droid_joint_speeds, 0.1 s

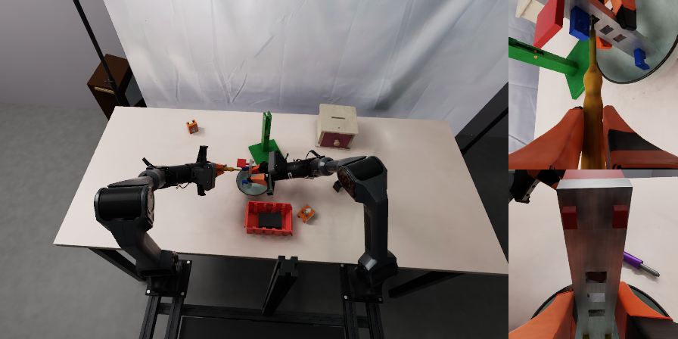R joints 24 127 -64 -79 -60 34, 330 53 98, 4 94 -35, 100 -4 0, 28. L joints 4 93 -34 89 -48 12, 328 162 136, 49 -69 -54, -70 5 -71, 15. Camera -193 48 943, 54 0 -84, 2 -100 2

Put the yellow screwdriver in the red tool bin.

[0.00, 0.02, 0.00, 0.01, 0.00, -0.02, 1.00, 0.00, 0.00, -0.01, 0.00, 0.00, -0.01, 1.00]
